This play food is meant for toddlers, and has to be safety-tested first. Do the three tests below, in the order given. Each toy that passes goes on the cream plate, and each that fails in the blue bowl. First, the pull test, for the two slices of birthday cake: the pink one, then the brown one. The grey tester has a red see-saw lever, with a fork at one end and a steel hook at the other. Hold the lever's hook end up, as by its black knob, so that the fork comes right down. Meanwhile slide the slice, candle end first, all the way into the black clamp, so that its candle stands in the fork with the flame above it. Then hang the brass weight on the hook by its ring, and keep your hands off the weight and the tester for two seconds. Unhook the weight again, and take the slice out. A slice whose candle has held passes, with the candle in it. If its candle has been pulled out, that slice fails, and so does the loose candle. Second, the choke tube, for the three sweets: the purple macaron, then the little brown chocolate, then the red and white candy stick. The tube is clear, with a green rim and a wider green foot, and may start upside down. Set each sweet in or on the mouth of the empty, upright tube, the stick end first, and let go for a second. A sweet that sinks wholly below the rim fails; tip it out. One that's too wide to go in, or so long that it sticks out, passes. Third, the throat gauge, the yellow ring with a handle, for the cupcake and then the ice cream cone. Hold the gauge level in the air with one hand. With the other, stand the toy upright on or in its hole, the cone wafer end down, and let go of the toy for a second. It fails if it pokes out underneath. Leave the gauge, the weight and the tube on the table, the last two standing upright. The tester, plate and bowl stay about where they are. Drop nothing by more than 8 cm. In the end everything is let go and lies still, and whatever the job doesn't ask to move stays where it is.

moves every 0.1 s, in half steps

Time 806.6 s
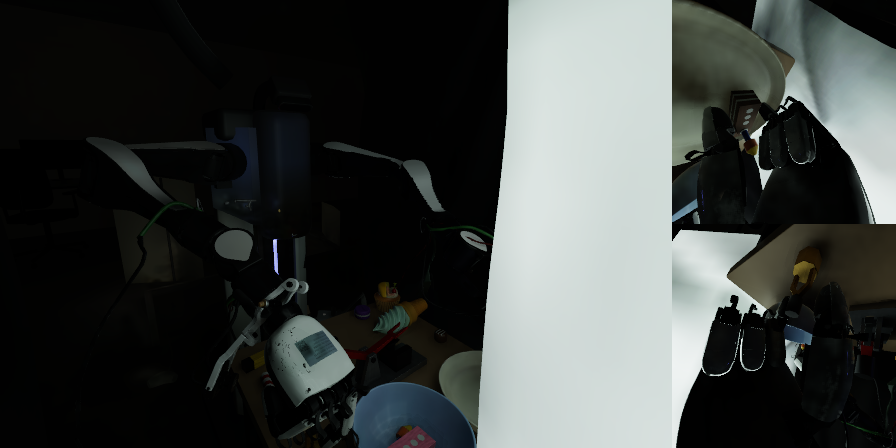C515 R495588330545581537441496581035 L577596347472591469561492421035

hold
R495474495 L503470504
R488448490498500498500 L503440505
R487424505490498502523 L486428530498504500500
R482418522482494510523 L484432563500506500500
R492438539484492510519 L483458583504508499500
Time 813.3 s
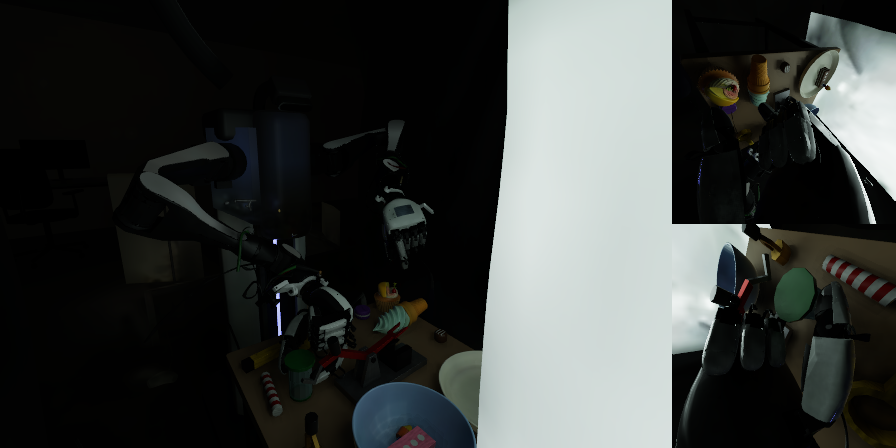C515 R487592359479586454409501542038 L542571428470595492526501403035

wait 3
R503474504504500499490
R503450505508498498490
R509456514519494494490
R515468515526492488490
R514486519532494489490
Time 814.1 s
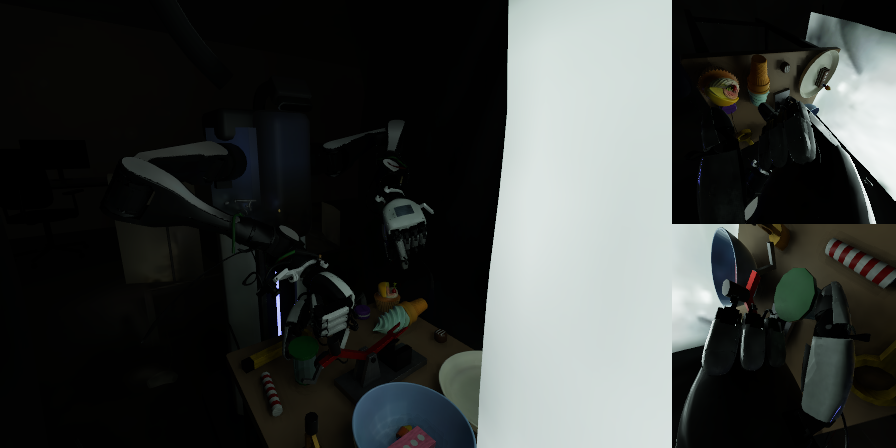C515 R489588364483594470408495539038 L542571428470595492526501403035

R514492519532494489490
R516492519532492487490
R516494519532492487490
R514496518532492487490
R515496515530492488490
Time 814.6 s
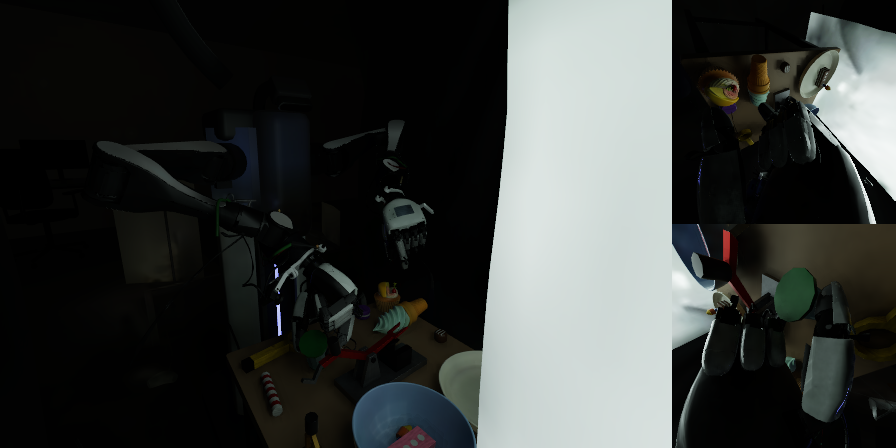C515 R493590371493600501405493531038 L542571428470595492526501403035

R515496515530494488490
R515496515532494487490
R515498513532494487490
R515500511530494486490
R513500512530494486490
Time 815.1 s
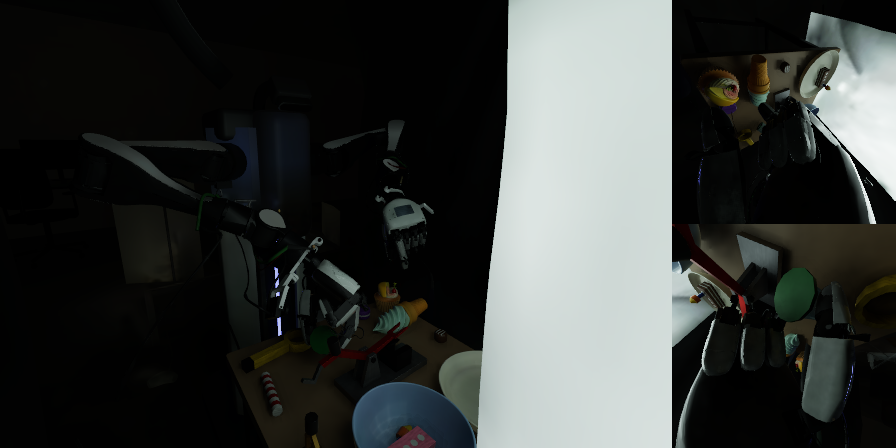C515 R498591378503595531403496524038 L542571428470595492526501403036

R513502514530492488490
R513504514532492487490
R513506514532492489490
R511508514531492491490
R513506516533492491490
